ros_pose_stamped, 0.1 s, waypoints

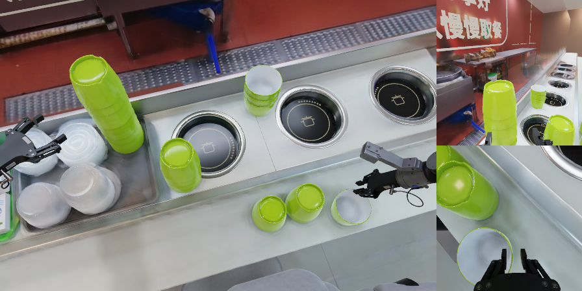R 273 -420 93, 20 40 -89, 69 -70 -16, 23. L 529 326 432, 53 -83 -19, -84 -54 1, 70. Camera 121 76 1047, 39 -12 -91, -30 -96 0
right_pose: {position: {x: 0.2726, y: -0.4200, z: 0.0931}, orientation: {x: -0.907, y: -0.353, z: -0.170, w: 0.154}}
right_gripper: {position: 0.0231}
left_pose: {position: {x: 0.5290, y: 0.3258, z: 0.4321}, orientation: {x: 0.679, y: -0.367, z: 0.556, w: 0.310}}
left_gripper: {position: 0.0704}

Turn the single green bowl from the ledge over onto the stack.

right_pose: {position: {x: 0.2692, y: -0.4160, z: 0.0740}, orientation: {x: -0.907, y: -0.353, z: -0.167, w: 0.159}}
right_gripper: {position: 0.0179}
left_pose: {position: {x: 0.5288, y: 0.3258, z: 0.4321}, orientation: {x: 0.677, y: -0.370, z: 0.558, w: 0.306}}
